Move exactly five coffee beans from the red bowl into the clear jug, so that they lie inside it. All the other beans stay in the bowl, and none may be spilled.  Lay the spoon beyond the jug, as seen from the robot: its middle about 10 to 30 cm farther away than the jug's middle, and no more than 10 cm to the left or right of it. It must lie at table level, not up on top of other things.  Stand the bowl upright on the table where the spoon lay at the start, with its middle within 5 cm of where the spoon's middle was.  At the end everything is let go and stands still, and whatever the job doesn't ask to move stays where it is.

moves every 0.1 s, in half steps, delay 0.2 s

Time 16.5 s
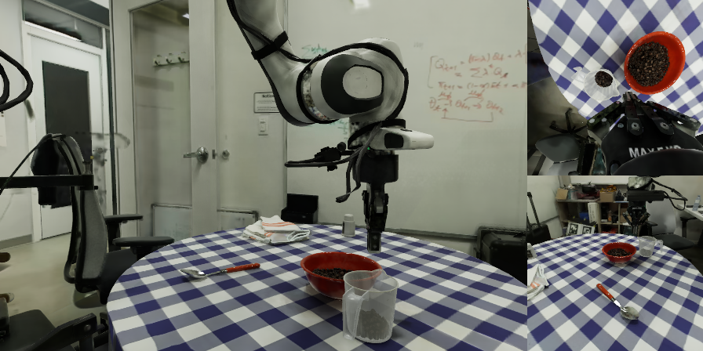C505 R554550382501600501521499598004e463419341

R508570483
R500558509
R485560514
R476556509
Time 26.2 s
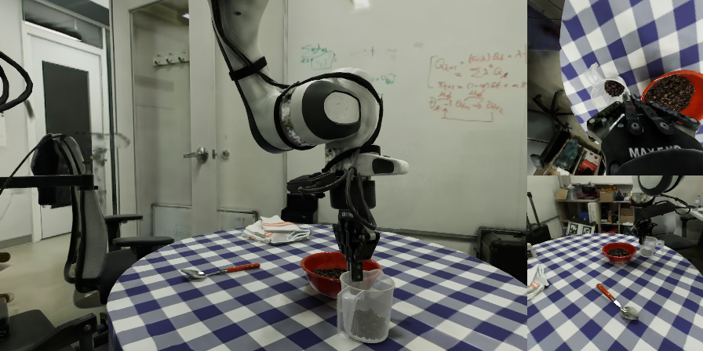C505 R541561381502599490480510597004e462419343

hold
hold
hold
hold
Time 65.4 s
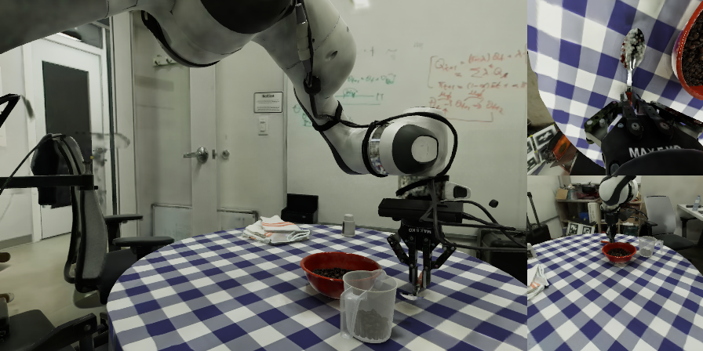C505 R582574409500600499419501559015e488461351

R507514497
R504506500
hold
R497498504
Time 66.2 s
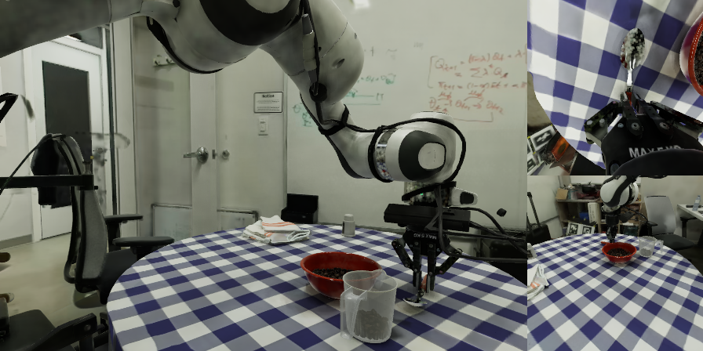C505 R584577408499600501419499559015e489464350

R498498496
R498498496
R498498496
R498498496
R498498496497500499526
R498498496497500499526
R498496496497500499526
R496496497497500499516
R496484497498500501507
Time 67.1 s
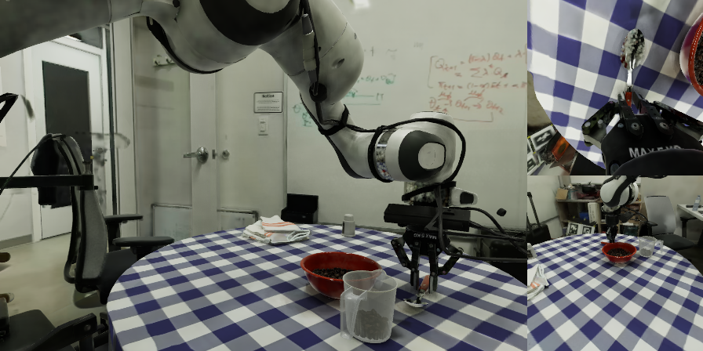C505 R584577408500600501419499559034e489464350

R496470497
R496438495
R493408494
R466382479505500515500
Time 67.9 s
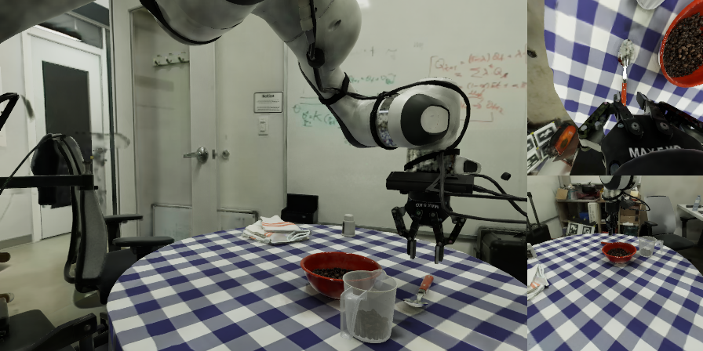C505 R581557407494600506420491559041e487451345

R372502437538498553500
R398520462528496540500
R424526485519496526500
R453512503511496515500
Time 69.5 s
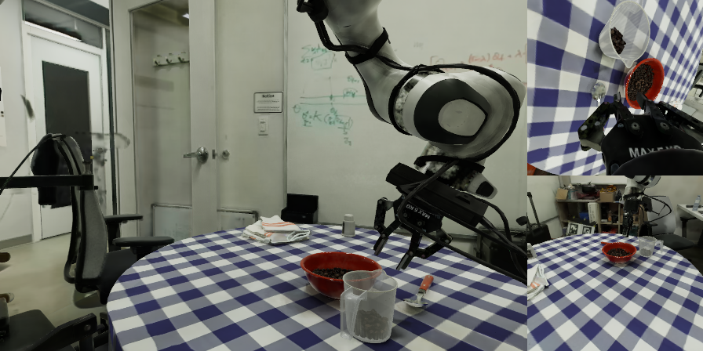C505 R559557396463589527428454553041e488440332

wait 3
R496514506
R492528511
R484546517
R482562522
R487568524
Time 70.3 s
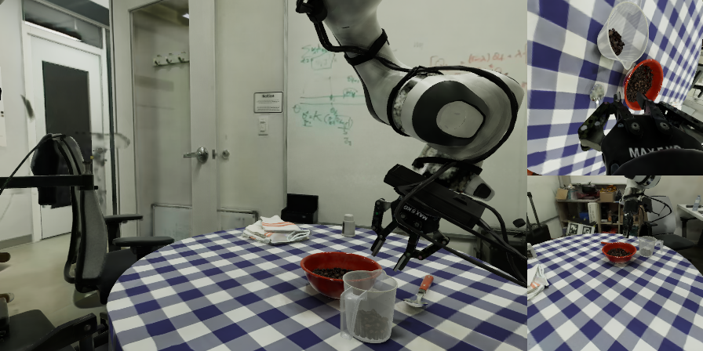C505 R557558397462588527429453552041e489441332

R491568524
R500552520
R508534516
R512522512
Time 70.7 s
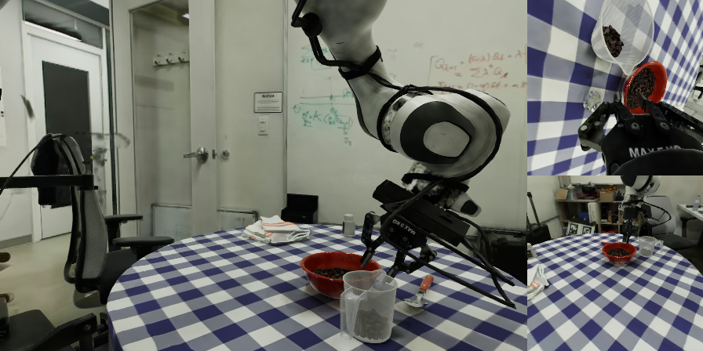C505 R553566399461588526429453552041e489442333

R514516511
R514516511
R511514510
R508512507
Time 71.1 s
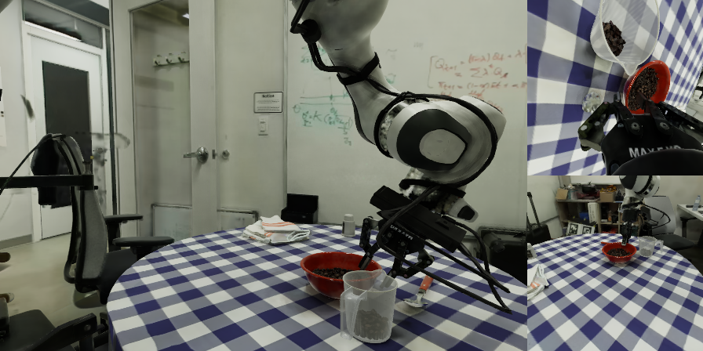C505 R554567399462588527429453552041e489443333

R506508504
R504504500
R506500499
R506498499
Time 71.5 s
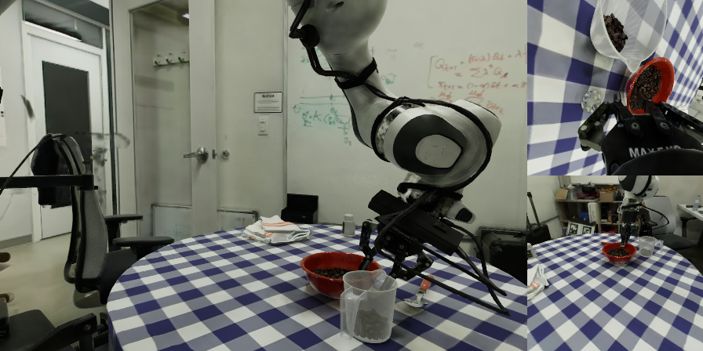C505 R554568400463589527428454552041e490444334

R504498500
hold
hold
hold
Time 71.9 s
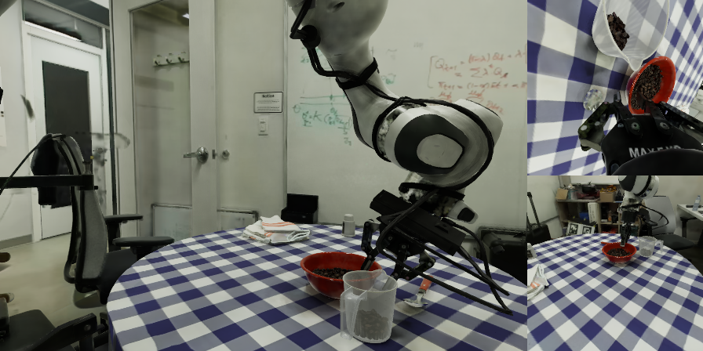C505 R555568400464589527428455553041e490444334

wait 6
R497498499501500502460
R497498499501500502460
R499498498501500502462
R499498498500500500473
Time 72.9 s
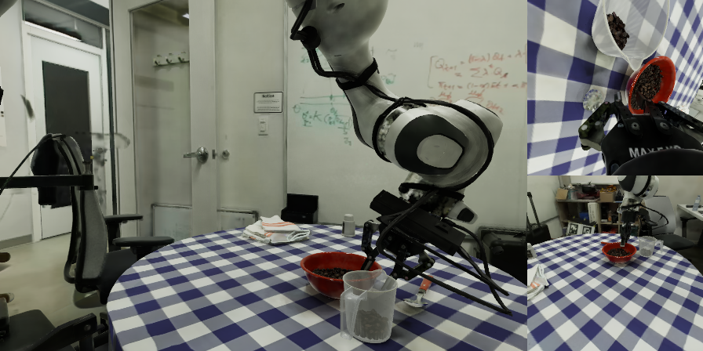C505 R555568400463589527428454553028e490444334

R500498500500500500483
R500500500500500500493
R500500500500500500494
R500500500500500500494
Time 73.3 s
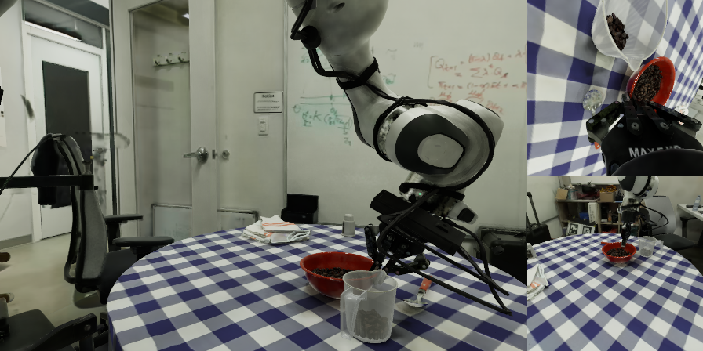C505 R555568400463589527428454552007e490444334

R500500500500500500494
hold
R500484500
R500470500
R479450508
R458432513
R417440526
R379452535
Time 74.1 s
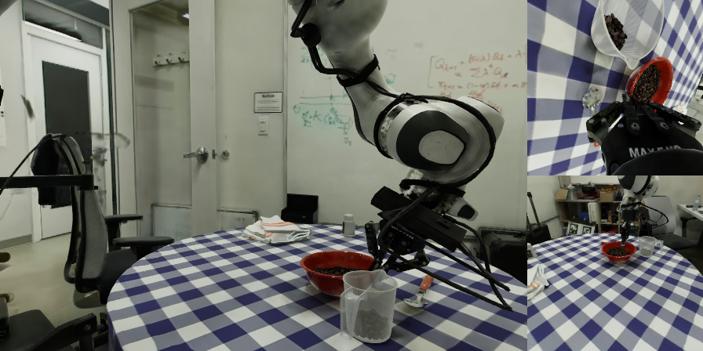C505 R555565401463589527428454552006e488442335

R356468537
R349480536
R349484532496504495495
R352482528496506495495
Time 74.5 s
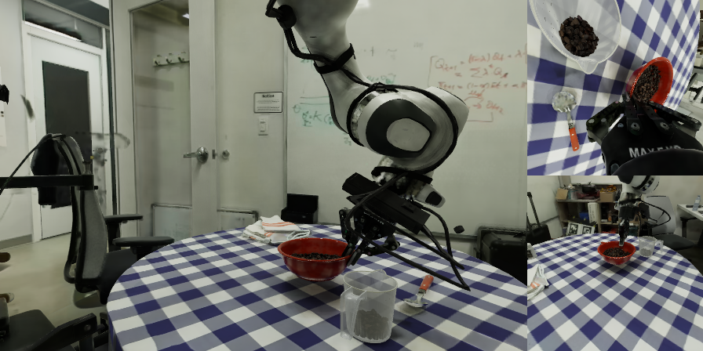C505 R538561409460588527428452550006e482434336

R355480527497506495495
R358478528497506495495
R360480527497506495495
R362480526497506495495
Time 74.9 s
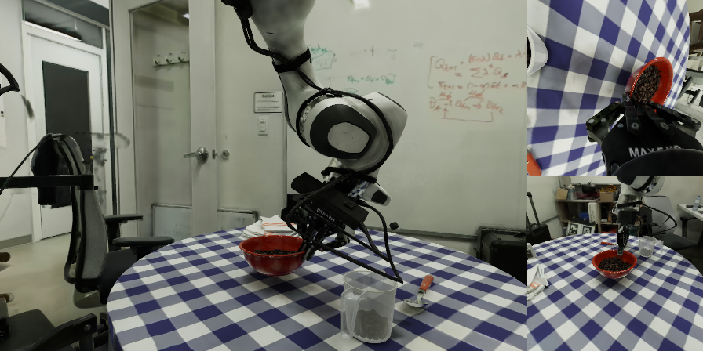C505 R517561416460587527428452550006e475427338

R372490523497506493495
R381498521497506493495
R416514509497506493495
R447526501497504495495
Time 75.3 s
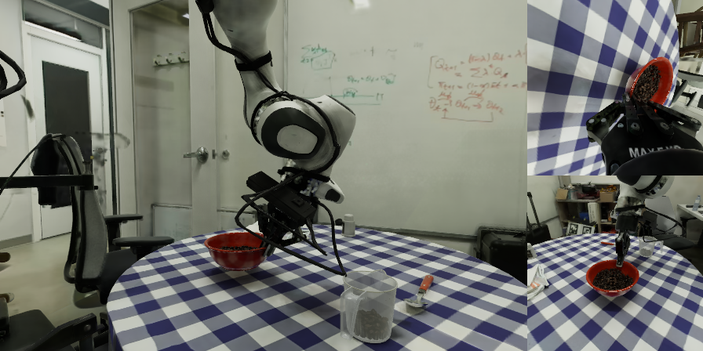C505 R497562423460588527428452550006e469423340

R479528492499504494495
R495530494500506496495
R501520497500504496495
R500510500
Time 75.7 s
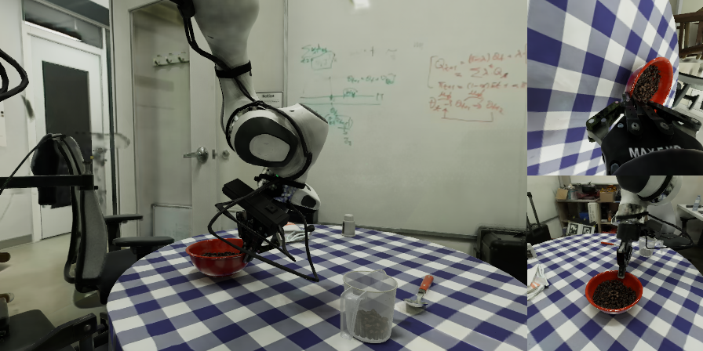C505 R491567423461588526428453552006e467422342

hold
hold
hold
hold
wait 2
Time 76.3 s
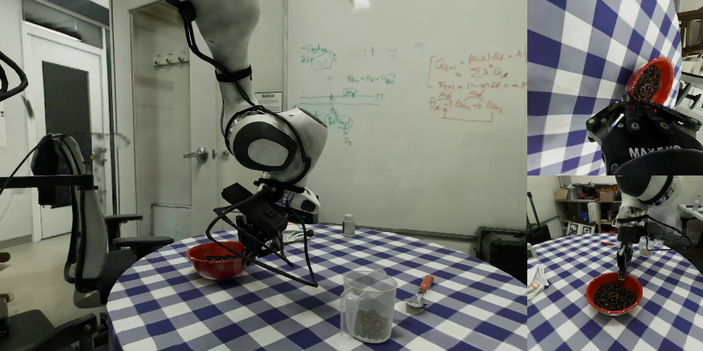C505 R491567423461588526428453552006e468423342

R499504498
R498502496
hold
hold
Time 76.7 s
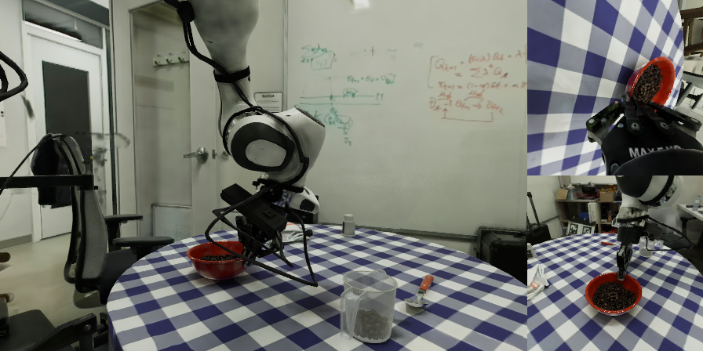C505 R491568423463589527428454552007e467423342

hold
hold
R499498498500500500534
R499498498500500500534
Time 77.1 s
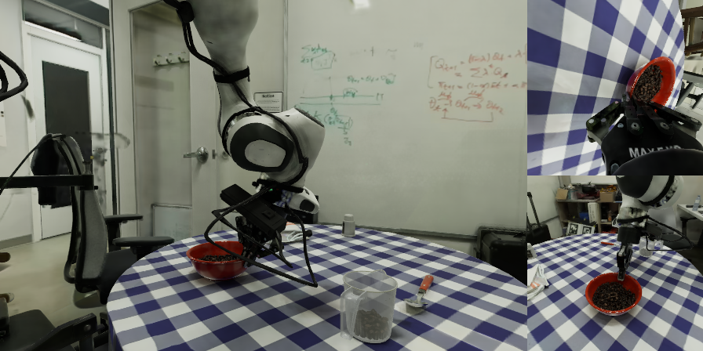C505 R491568423463589527428454552007e467423342

R499498498500500500533
R500494500501500502523
R502492504501500502513
R502492504
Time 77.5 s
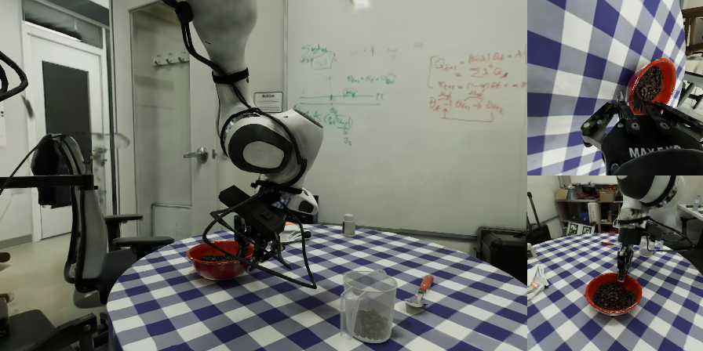C505 R491569422463589526428455552037e467423342

R506480499
R512468497
R521438488
R524410480
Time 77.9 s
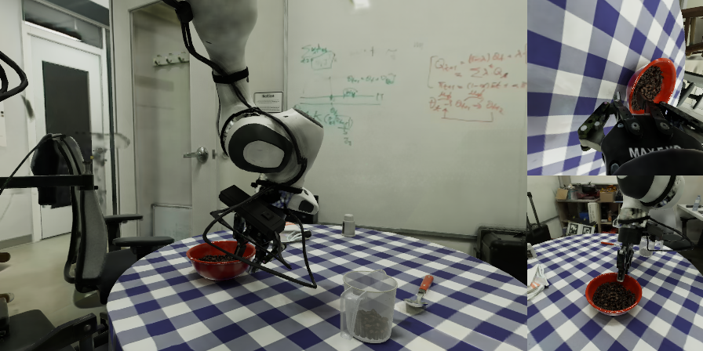C505 R492568422464589527428455552041e467422341

R521388479
R514374478
R506394480
R499418479
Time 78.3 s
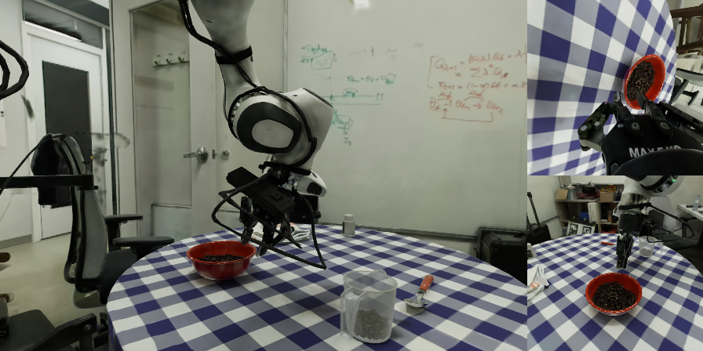C505 R496554422463588529428453552041e463417337

R494456478494498501500
R493484477492498502500
R494498478492498502500
R495504480492498502500
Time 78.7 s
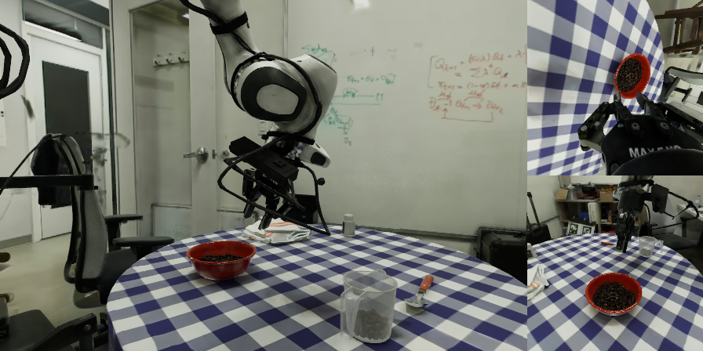C505 R496544422464588530428453551041e457412333

R496502482492498502500
R499500483494498501500
R498498487
R498498492
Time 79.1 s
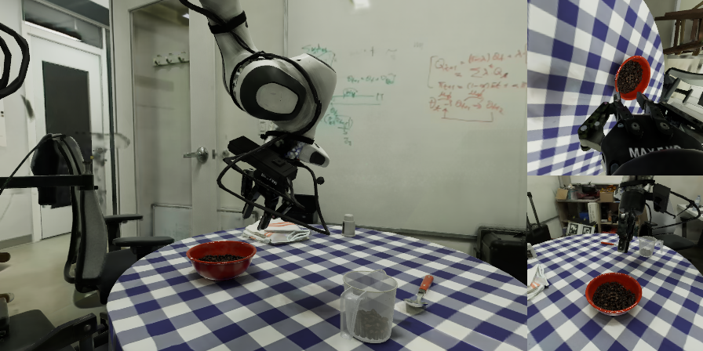C505 R496545420463589528428454552041e457412333

R498496496
hold
hold
hold
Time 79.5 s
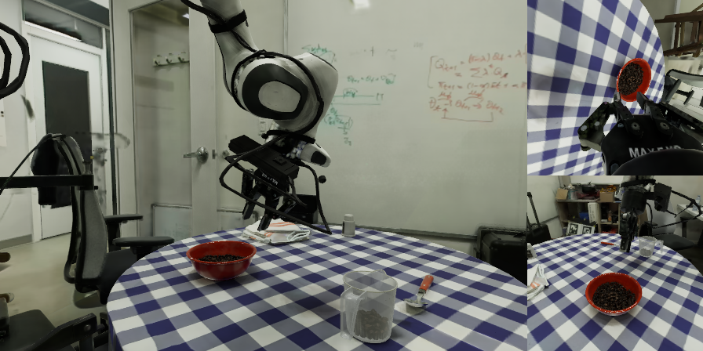C505 R496544419463589527428454552041e457411333

hold
hold
hold
hold
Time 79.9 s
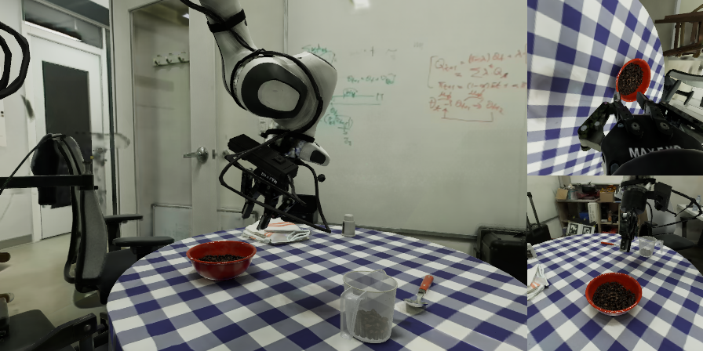C505 R496544419463589527428454552041e456411333

hold
hold
hold
hold
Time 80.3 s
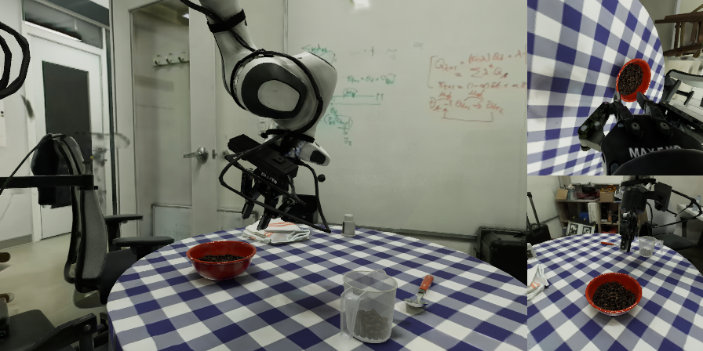C505 R496544419463589527428454552041e456411333

hold
hold
hold
hold
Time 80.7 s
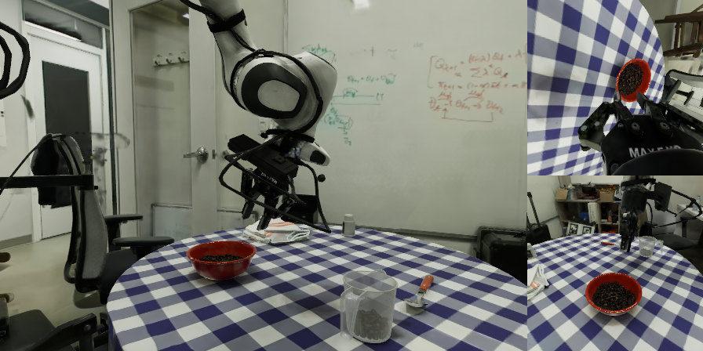C505 R496544419463589527428454552041e456411333

hold
hold
hold
hold
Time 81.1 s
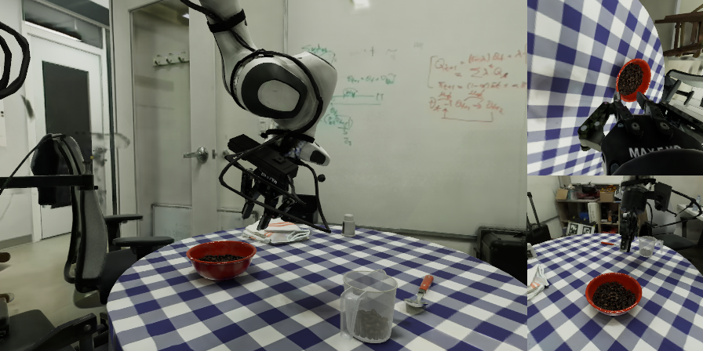C505 R496544419463589527428454552041e456411333

done
